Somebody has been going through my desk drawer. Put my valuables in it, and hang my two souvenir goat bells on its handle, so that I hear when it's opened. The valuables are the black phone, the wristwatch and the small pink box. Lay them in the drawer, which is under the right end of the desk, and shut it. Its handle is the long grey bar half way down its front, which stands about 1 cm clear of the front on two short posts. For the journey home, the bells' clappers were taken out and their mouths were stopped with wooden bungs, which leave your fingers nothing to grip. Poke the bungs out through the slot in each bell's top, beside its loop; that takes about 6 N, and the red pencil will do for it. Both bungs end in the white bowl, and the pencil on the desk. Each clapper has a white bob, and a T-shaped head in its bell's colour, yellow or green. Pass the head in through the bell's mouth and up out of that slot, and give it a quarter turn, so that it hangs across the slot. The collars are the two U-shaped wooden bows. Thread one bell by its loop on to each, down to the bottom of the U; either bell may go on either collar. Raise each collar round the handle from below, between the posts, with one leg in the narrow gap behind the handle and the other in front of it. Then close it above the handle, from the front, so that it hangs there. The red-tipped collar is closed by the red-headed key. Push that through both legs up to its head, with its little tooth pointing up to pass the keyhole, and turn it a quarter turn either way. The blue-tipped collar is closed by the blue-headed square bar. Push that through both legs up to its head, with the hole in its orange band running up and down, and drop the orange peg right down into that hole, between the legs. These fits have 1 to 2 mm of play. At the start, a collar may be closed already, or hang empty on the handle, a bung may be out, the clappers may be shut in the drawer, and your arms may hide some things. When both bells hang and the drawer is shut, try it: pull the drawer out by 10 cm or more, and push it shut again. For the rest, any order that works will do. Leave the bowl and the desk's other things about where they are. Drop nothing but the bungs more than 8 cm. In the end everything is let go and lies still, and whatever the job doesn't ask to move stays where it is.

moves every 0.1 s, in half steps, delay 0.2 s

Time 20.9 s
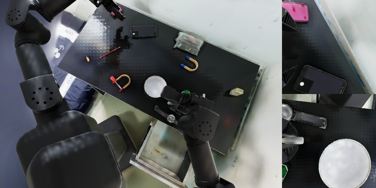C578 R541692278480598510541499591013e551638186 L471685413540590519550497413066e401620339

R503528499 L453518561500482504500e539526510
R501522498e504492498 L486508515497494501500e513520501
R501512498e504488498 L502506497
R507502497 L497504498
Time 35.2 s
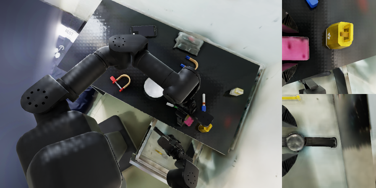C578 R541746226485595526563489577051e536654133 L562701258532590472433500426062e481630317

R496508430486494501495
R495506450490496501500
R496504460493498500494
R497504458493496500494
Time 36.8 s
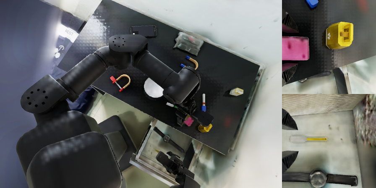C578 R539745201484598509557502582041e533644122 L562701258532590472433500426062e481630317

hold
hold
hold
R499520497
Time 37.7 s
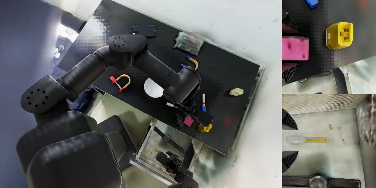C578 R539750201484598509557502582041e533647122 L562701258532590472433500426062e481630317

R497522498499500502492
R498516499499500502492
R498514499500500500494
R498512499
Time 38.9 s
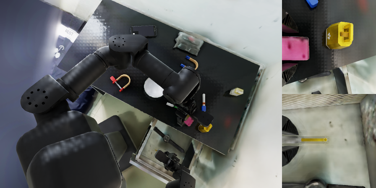C578 R538758201484598508557503582021e533651125 L562701258532590472433500426062e481630317

hold
hold
R498500499500500500480
R498500499500500500480
R500500500500500500487
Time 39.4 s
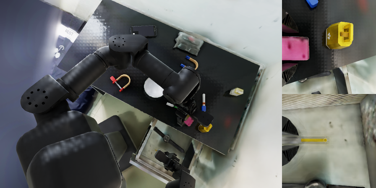C578 R538758201484598508557503582016e533651125 L562701258532590472433500426062e481630317

R500500500500500500487
R500500500500500500487
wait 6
R504470498 L494466506
R505442496 L488434512
R511420502 L510416525499506486500
R509412505 L526420537500514474500
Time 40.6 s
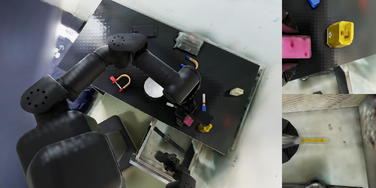C578 R538755200483598507557504582013e533649124 L561697259531591472433500426062e479629319

R506392513 L538430554503522460500
R504376517 L544436562506528452500
R504366517 L520446566511534455506
R504366509 L506450567517538457506
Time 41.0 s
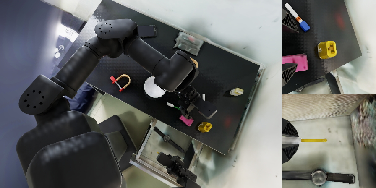C578 R538735201483598507557504582013e533641119 L568680267547582467426517435062e471622327

R501368503 L490458569525538459507
R499368497e487456476 L483466574529536464500
R493402526510486492490 L474474578534534467505
R485436559518472485490 L471482585539532467500
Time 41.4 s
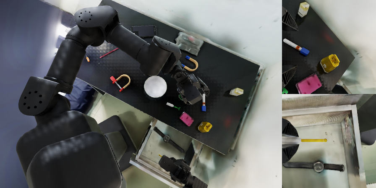C578 R538708202482598507557504582013e533632116 L570669281562569463422550462068e453620337

R473468587524456484490 L465494591543530472505e428512517
R470484603527448479490 L465502598546526474500e433514513
R466490606528448477490 L464510605546526474500
R466484601528450477490 L463516611549524478500
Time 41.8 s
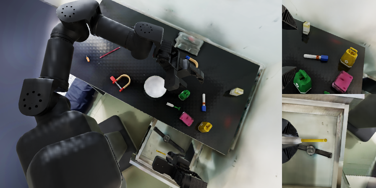C578 R534697215490598518535487593013e535633118 L564666299569564467432573500073e438620342

R468478595527452475490 L460526619548522483505
R470472592527452472490e518542551 L457528617550522484505
R467468585526452469490e516538550 L452536621548522490506
R469466582526454469490 L449538617545522492500
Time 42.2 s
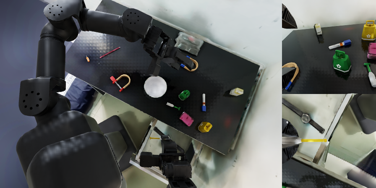C578 R527693236499593535495465593013e540641129 L556669321574563476449576540076e427620343

R468464574525454466490 L447538617543520496500e475510499
R470462568524454465490 L440542613542520500500e479510499
R468462560522454464490 L437538607537522504500
R472462558521456461490 L432540604535524508500
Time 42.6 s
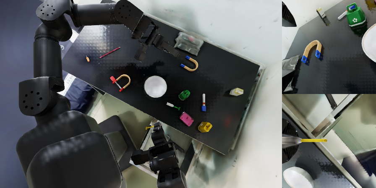C578 R521685253505584554454454576013e544646139 L545677344574565485463559572081e421620343

R471466550520454460490 L426536605535524512506
R471468548519454458490 L418538602533524515506
R476474539516456456490e513496543 L417530597529524518507
R475478534513456456490e513494541 L412530594529522522500
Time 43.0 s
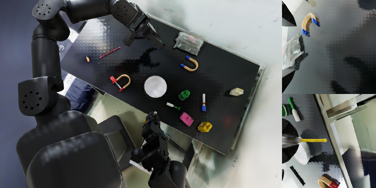C578 R514678265507573568420463547013e548645149 L530686365567573489476535591083e419619343

R482480529512458458490 L411522588527524526500
R487484525510460457490 L408516582524524529500e502502501
R493492519505460454490 L406510581524526534500e504502500
R493496515503460453490 L405508575521526534500
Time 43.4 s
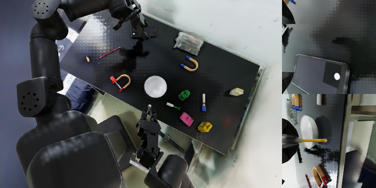C578 R509674272505563577402490516013e550643157 L511691384551586494491512599089e419618343

R502502513499462452490 L444504545514514520500
R504506509497460451490 L484500514504502505500
R515510507495462450490
R519514500491464450490
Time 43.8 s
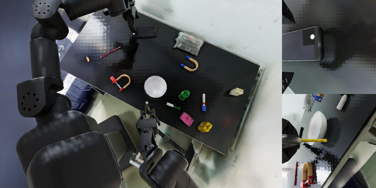C578 R509673275504561579404524486013e553636164 L496693396534594499503500600089e419618343

R523518497487464448490
R529520494486466447490e507454528
R532524489482468449490
R534528486479470450490
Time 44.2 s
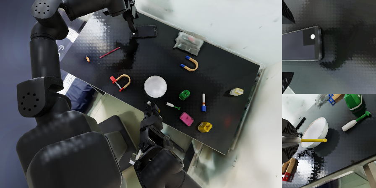C578 R513677276506564576427555460013e555628170 L497692396535594499504500600089e419618343

R538532481475470449490
R538536476470470449490
R535540474470472453490
R529546471468474457490
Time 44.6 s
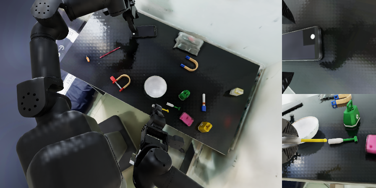C578 R520683273515572568462567437013e555614177 L496692396534594499504500600089e419618343

R521552478478482470490e476448558
R515552488487492483490e483484546
R510546492493498493490
R504536498
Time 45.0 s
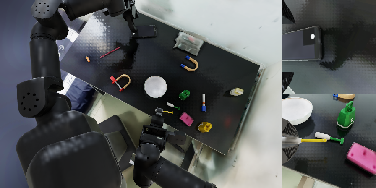C578 R525694269525579557491560421013e551601188 L496692396534594499504500600089e419618343

R501528498
R501520498
R504510500
R504502500
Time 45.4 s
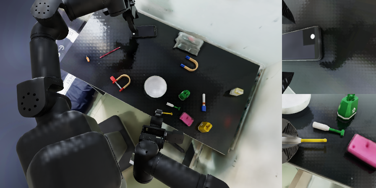C578 R525699268525579556492559420013e551603191 L496692396534594499504500600089e419618343

R502500501
hold
hold
R502500501501500498514
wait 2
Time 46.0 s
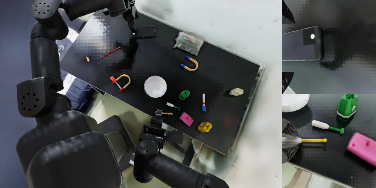C578 R526700268525579556492560420014e551604192 L496692396534594499504500600089e419618343

R500500500500500500493
R499500497499500502490
R499500497499500502492
hold
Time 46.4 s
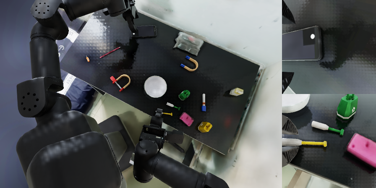C578 R525700269525579557492560420020e551604192 L496692396534594499504500600089e419618343

hold
hold
hold
R500500500500500500513
R500500500500500500513
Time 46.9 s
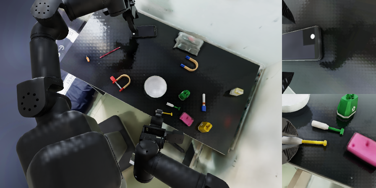C578 R526700268525579556492560420015e551604191 L496692396534594499504500600089e419618343

R500500500500500500510
hold
hold
hold
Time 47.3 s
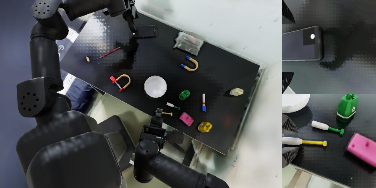C578 R526700269525579556492560420026e551603191 L496692396534594499504500600089e419618343

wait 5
R495468490
R492434479
R505426489509512508500
R519442493513524517500
R530462497518538528506e518530432
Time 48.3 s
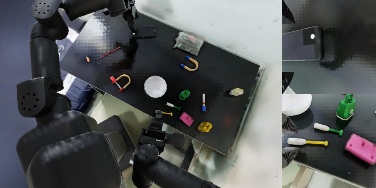C578 R525693265525580555489559420027e551601186 L496692396534594499504500600089e419618343

R538472502523546535506e517546433
R538474507523550535507
R535476505523552535505
R530474509523552535506
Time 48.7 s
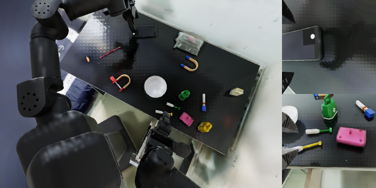C578 R530686263524578558455561435032e555607173 L496692396534594499504500600089e419618343

R531474507519554535500e501530472
R531474510517554534506e500514481
R537474509518556532500
R535480505516556531505
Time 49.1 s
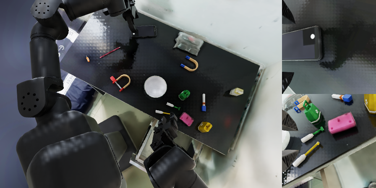C578 R535682263525577559420551468038e556617166 L496692396534594499504500600089e419618343

R535482505512556531500
R535486505509556531505
R536488506510558530500
R534492502507558530506
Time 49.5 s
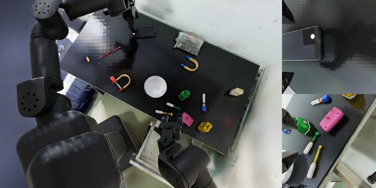C578 R540678263529578555405530508042e555619162 L496692396534594499504500600089e419618343

R533496499505558531500
R535498500504558528505e498528499
R533500499503558530500e498532503
R528504501502556532505
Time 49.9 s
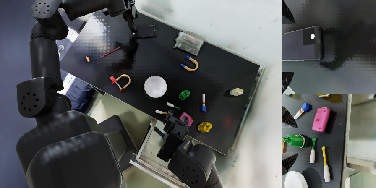C578 R546677263532584545413507549048e555622161 L496692396534594499504500600089e419618343

R529506502501556529500
R528508501499558528505
R524510499498558529500
R524512499498558529505
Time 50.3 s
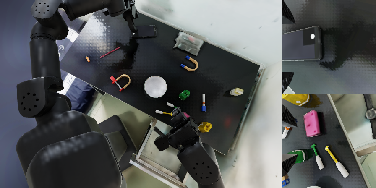C578 R552679262529590532442490581052e555628161 L496692396534594499504500600089e419618343

R524514499497558528500
R522516499498558527506
R521516501498558527500
R517518499496558526505e502500520
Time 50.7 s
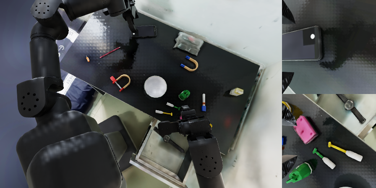C578 R556681262519596519485483597057e554632164 L496692396534594499504500600089e419618343

R518518497496560526500e502492520
R519518495495558523505
R517520492494558522500
R512522491492560521505
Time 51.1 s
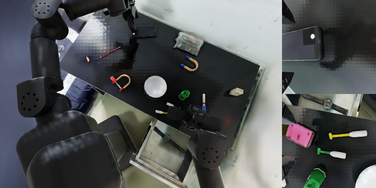C578 R559685261506599511532487594062e554633169 L496692396534594499504500600089e419618343

R511520490492560521500e502488527
R507512497497534512500e502482515
R510498499500508500500
R502498501
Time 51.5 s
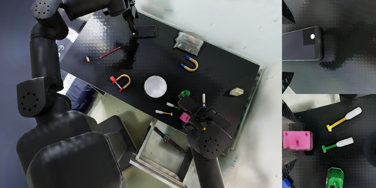C578 R561690259494600506568500574066e554634173 L496692396534594499504500600089e419618343

hold
R503498502
R502498501
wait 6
R500516500 L505518496500494500500
R499534497 L508534491500488500500
R496530495 L505526489499492502500
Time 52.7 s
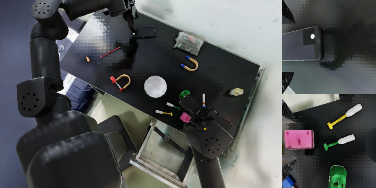C578 R562690259494600507569499572067e554633173 L497693396535594500503499600089e419618343

R498524496e503488499 L504520490499496502500
R501524498e503486499 L507522493498494499500
R503522495 L505524491498494499500
R500520496497500501495 L502520497
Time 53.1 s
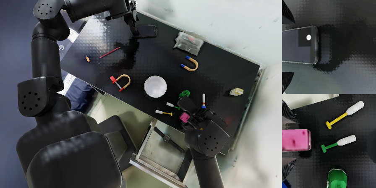C578 R561696259494600507569499573067e554634173 L498698395535594502497499600089e420619343

R499518497497500501495 L502516497
R500514500 L504514498
R500512500 L504510498
R500512500500500500494 L503510499
